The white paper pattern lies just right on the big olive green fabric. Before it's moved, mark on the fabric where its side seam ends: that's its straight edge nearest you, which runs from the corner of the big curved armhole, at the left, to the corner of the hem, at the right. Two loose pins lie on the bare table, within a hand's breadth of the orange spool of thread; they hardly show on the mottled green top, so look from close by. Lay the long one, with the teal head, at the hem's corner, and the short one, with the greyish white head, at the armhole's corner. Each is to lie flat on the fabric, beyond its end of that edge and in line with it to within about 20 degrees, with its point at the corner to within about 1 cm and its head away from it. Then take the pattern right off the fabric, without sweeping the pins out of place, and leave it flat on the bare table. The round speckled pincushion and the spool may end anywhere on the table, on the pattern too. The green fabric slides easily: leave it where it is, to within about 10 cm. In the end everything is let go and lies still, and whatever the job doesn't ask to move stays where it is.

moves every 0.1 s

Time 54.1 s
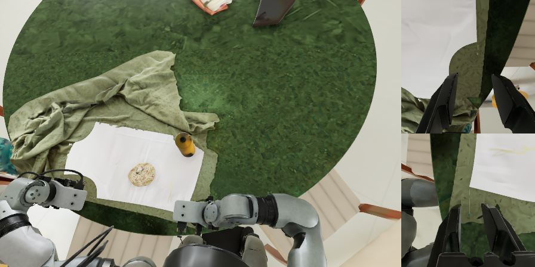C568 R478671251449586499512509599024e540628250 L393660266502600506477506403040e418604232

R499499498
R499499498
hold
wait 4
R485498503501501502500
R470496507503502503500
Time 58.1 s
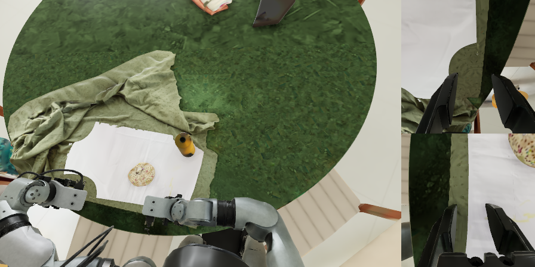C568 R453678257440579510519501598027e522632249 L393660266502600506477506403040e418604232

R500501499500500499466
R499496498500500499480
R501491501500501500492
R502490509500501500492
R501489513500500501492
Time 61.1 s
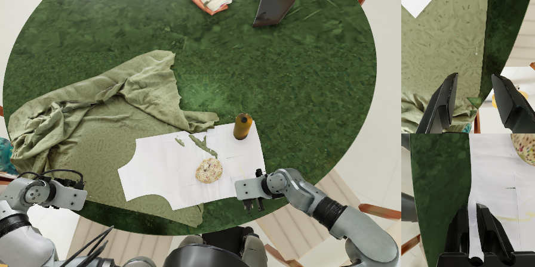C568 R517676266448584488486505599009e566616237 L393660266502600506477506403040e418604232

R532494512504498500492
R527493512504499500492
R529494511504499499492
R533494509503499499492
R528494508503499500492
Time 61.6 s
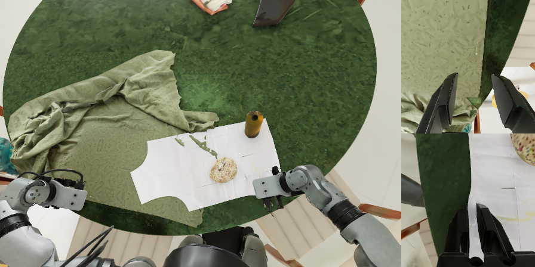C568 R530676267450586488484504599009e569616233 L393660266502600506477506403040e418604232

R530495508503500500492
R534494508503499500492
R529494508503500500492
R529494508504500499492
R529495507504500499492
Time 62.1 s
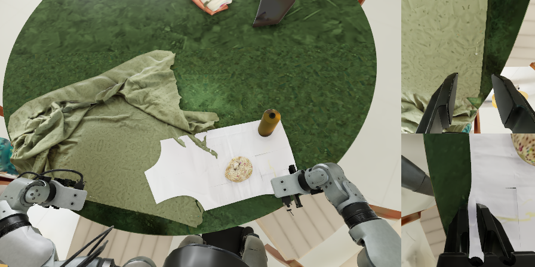C568 R542676268451586488482504598009e570616232 L393660266502600506477506403040e418604232

R530495506503500499492
R521495506503501500492
R516496506503501500492
R514497506503501501492
R514498506
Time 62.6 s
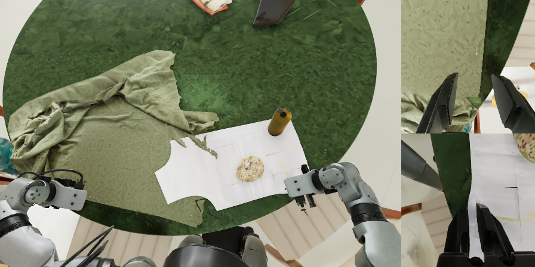C568 R550677268453587488482504598009e570618232 L393660266502600506477506403040e418604232

R513497506
R511496506503501500492
R511497505
R511497505
R511498504
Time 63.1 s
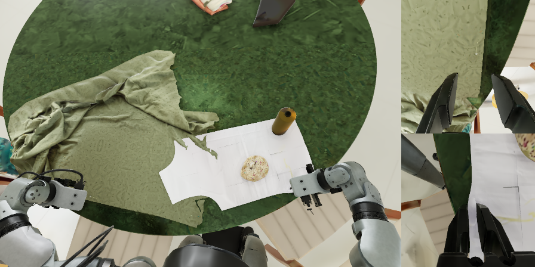C568 R554677269453587488481503598009e569620233 L393660266502600506477506403040e418604232

R510498504
R508497503
R506497503
R505497502
R505497502
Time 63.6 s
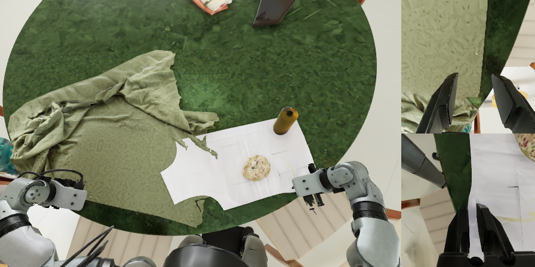C568 R555677269453587488481503598009e568620233 L393660266502600506477506403040e418604232

R504497502
R503497502
R502498502
R501498502
R500498502
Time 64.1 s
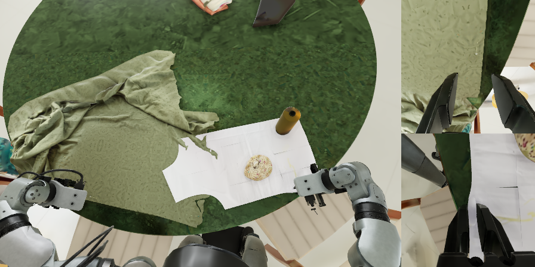C568 R557677269453588489483503598009e568620233 L393660266502600506477506403040e418604232

R500499502
R499499502
hold
hold
hold
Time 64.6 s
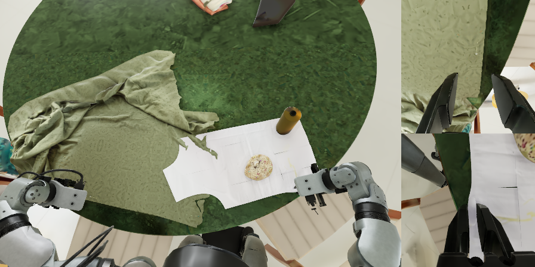C568 R557677269453588490483503599009e568620233 L393660266502600506477506403040e418604232

R499499501500499500518
R499499501500499500518
R500499501500499500514
hold
hold
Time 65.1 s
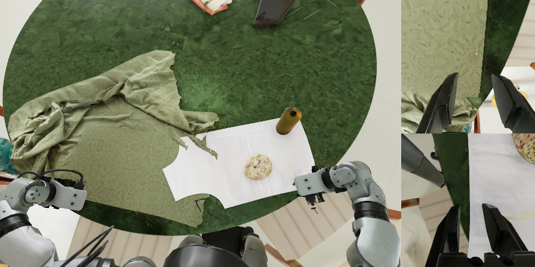C568 R557677270453588490483502598026e568620233 L393660266502600506477506403040e418604232

hold
hold
R489484497499503503500
R478467494497507506500
R462471490495509510506
R452485489494510513506
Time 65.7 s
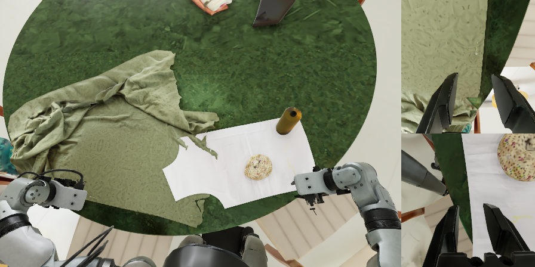C568 R553669269448585492490503599028e572614229 L393660266502600506477506403040e418604232

R461495490495509511500
R465500489495510510500
R462503488495511511500
R467504489495510509500
R466504490496510509507
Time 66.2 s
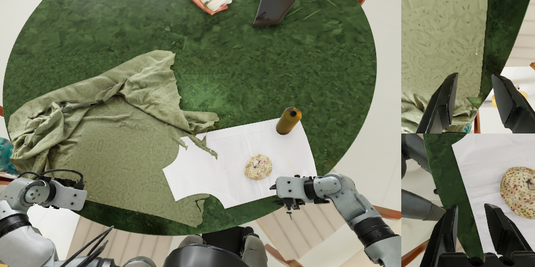C568 R535668265433575497506509599033e574612225 L393660266502600506477506403040e418604232

R464505491497511510507
R467505490497510509500
R465504492498511508500
R461504493499512507500
R460505492498512507500
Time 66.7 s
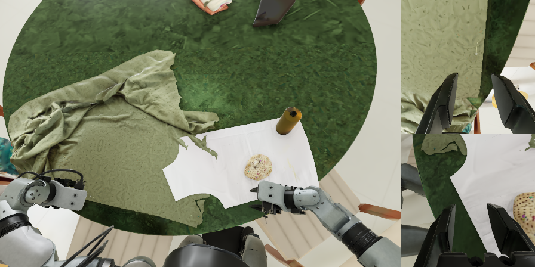C568 R519669263425566509522512597038e574615224 L393660266502600506477506403040e418604232

R460504494499512506505
R459503496499513504505
R459502496500513504500
R460501497500513502500e490524510
R459500500501513500500e486528513
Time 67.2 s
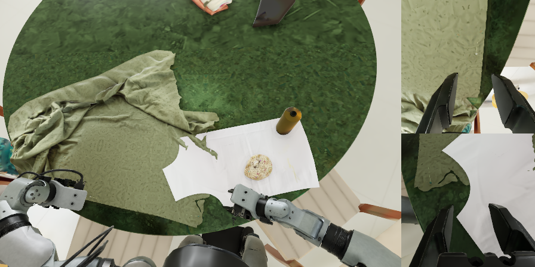C568 R504671263425561523539513591042e571621227 L393660266502600506477506403040e418604232

R460498502502512499500
R464498505502513497500
R463497505501513496500
R464497506501513495500
R466499508501514494500
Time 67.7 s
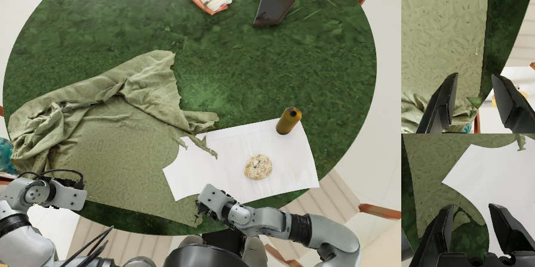C568 R483669266433563539557510581042e557632239 L393660266502600506477506403040e418604232

R465499509501515494500
R466499510501514494500
R467501510500514494500
R469503512500514494500
R471503509500513495500e453509500
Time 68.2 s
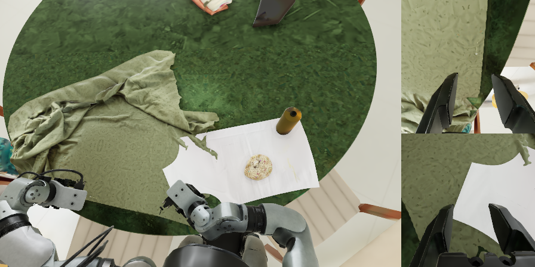C568 R467669270448568552573504568042e536638245 L393660266502600506477506403040e418604232

R482503509500511496500e467506497
R489507506501507498500
R495512505501504498500
R493513501
R493512499
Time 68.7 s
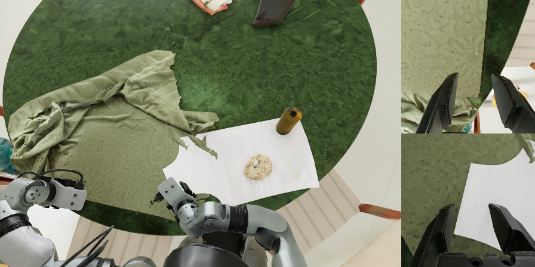C568 R463674272457571555579500561042e528639244 L393660266501600506477506403040e418604232

R494509499501500501500
R494507498
R493506498501500501500
R493506497
R493506497501500501500
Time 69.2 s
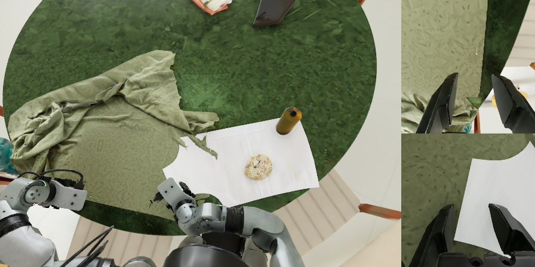C568 R462678273458571557580500560042e526640243 L393660266501600506477506403040e418604232

R495504497
R495502496
R497502495
R497502494
R497502494
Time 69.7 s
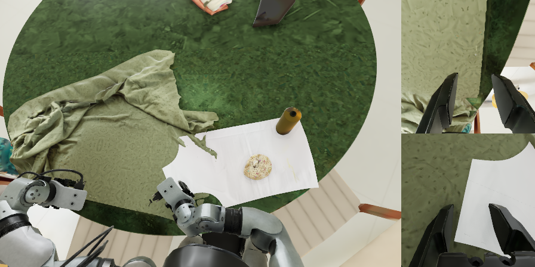C568 R462678274458570558581500559042e526641243 L393660266501600506477506403040e418604232

R497502494
R498502494
R498502495
R498501495
R498501496
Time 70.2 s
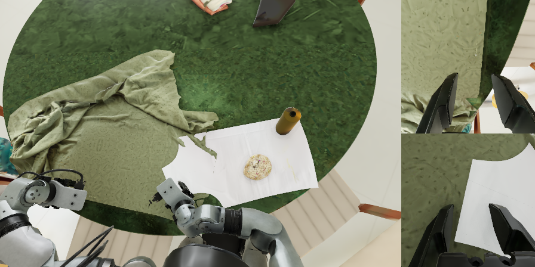C568 R461678273458569558580499559042e525641243 L393660266501600506477506403040e418604232

R499501497
R499501498
R499501498
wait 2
R500501499499500500460
R499501499499500500460
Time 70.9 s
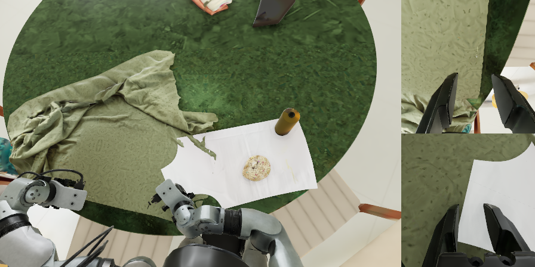C568 R460678272455569556579501561020e526641243 L393660266501600506477506403040e418604232

R501497500500501499472
R506492505501503498489
R516490505501500499489
R524488505501496500489
R532488507501493501490
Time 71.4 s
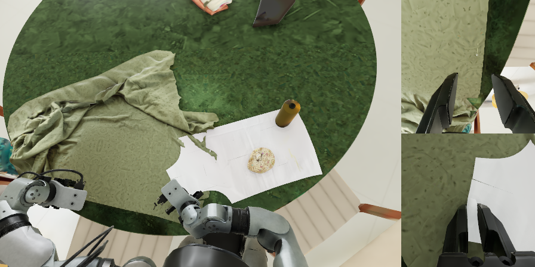C568 R467677271456572554577500564010e531640243 L393660266501600506477506403040e418604232

R532488505501489501490
R534488506501488502491
R534488507501488502491
R534489508502488502491
R535490510503489501491e536484491
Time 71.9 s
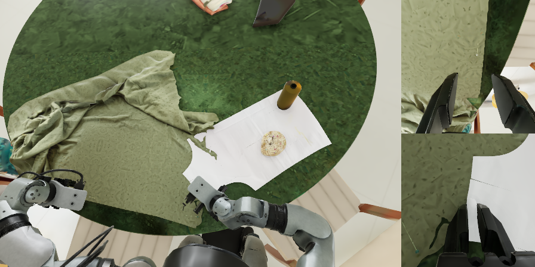C568 R484677271448575541564503576010e550634243 L393660266501600506477506403040e418604232

R534489510503489501491e533484489
R537490512504490501491
R538490512504491500491
R535490511504491501492
R534490511504493501492
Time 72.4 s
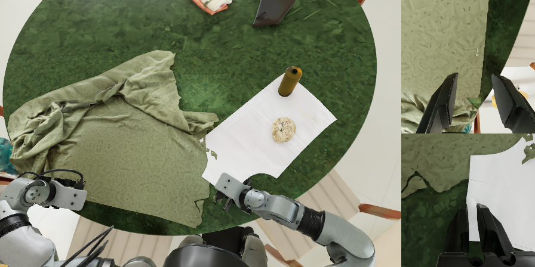C568 R502677272443576531553505585009e564627236 L393660266501600506477506403040e418604232

R537490512504494500492
R536490512504496501492
R539491513505497500492
R524491512506498501492
R523491513506499500492
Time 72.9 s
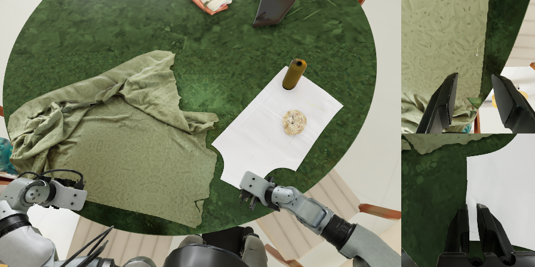C568 R517677272442577527548506588009e571621229 L393660266501600506477506403040e418604232

R522492512505500499492
R526492512505501499492
R518492512505501499492e504499492
R515494512505501499492e503501493
R515495513505501499492
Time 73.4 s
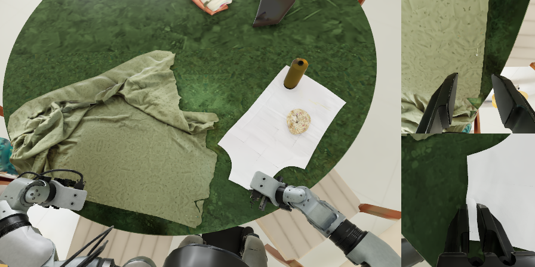C568 R523677271441577525546507588009e572620225 L393660266501600506477506403040e418604232

R516495513506501498492
R516495513506501498492
R516496512505502498492
R516497512505502498492
R516497511505502497492
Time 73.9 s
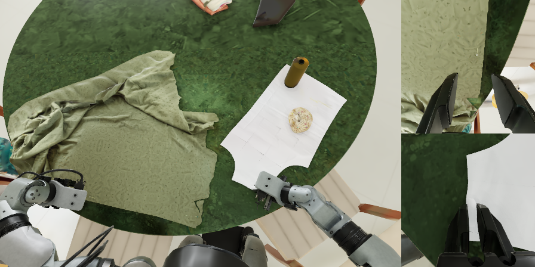C568 R526677271440576525545506589009e573620224 L393660266501600506477506403040e418604232

R516497511504502497492
R514497511504503497492
R512497510504503497492
R510497510504503497492
R510497510504503497492
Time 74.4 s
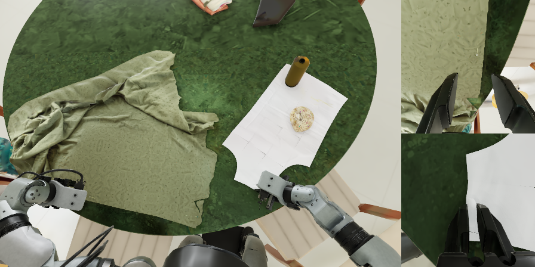C568 R527677272440576525545506589009e573620224 L393660266501600506477506403040e418604232

R510496510504503497492
R509496510504502497492
R508497509504502498492
R505497507503502498492
R503497505
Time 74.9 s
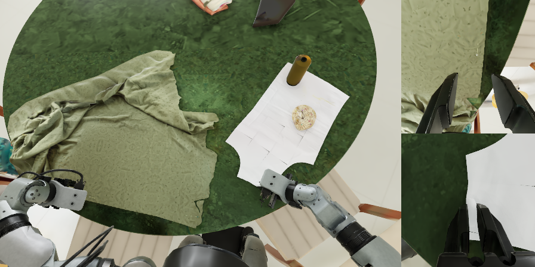C568 R530677274443577529547502588009e573619224 L393660266501600506477506403040e418604232

hold
R499498500
R498499500
hold
hold
R498500500
hold
R498499500
R498499499
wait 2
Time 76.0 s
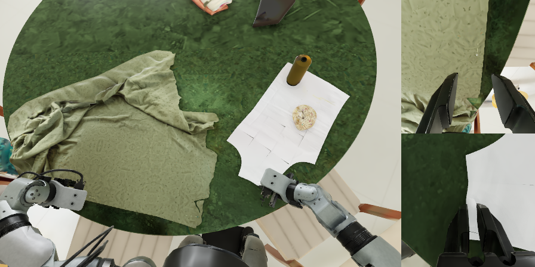C568 R531677274444577530548502588009e573619224 L393660266501600506477506403040e418604232

R500500500500499500518
R500500500500499501518
R500500500500500501513
hold
hold
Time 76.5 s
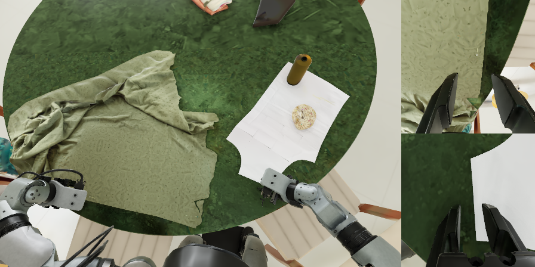C568 R531677275443577530548502588025e573619224 L393660266501600506477506403040e418604232

hold
hold
R499485498499500499505
R498470496499500498505
R493458492498499497512
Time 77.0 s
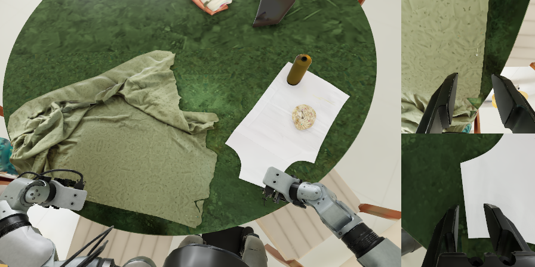C568 R532671274446579530549500587031e574615223 L393660266501600506477506403040e418604232

R487456489497498497510
R487458486495499495516
R488459484495500494512
R492475487496500496506
R496490492497500498500
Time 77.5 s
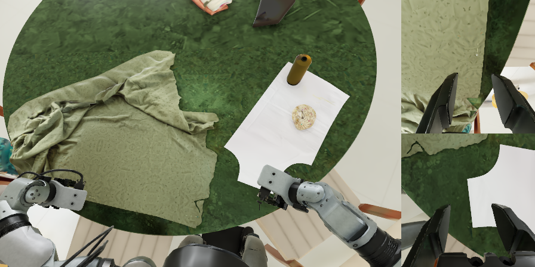C568 R528655270452584526548501587050e574605223 L393660266501600506477506403040e418604232

R498499497
R498498500
R498497501
R498497501
R498498501
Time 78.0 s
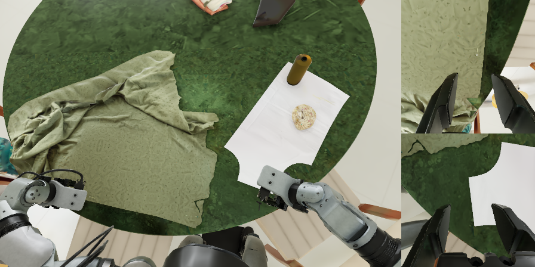C568 R528655270452584525549501587050e574605224 L393660266501600506477506403040e418604232

hold
hold
hold
hold
hold
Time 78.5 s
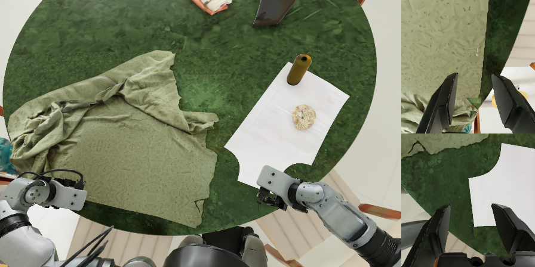C568 R528655270452584526548501587050e574605224 L393660266501600506477506403040e418604232

hold
hold
hold
hold
hold
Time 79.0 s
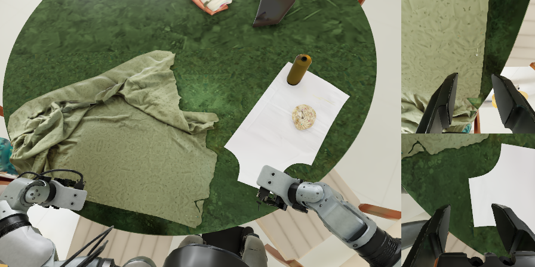C568 R528655270452584526548501587050e574605224 L393660266501600506477506403040e418604232

hold
hold
hold
hold
hold
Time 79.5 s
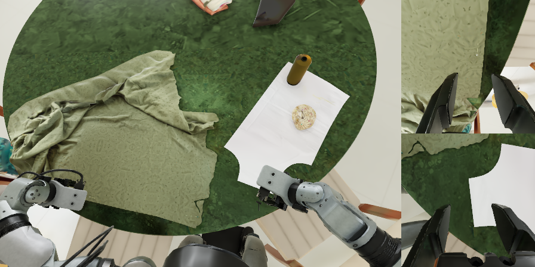C568 R528655270452584526548501587050e574605224 L393660266501600506477506403040e418604232

done
